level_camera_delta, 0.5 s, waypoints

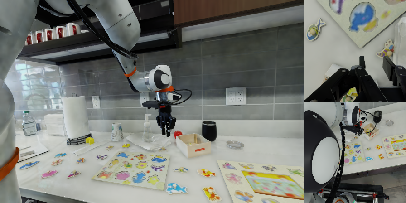R 55 240 619, -1 100 -9, -56 6 83, 31. Camera 352, -1 11 99, 100 7 0

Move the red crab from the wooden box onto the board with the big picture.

R643474560509475500501
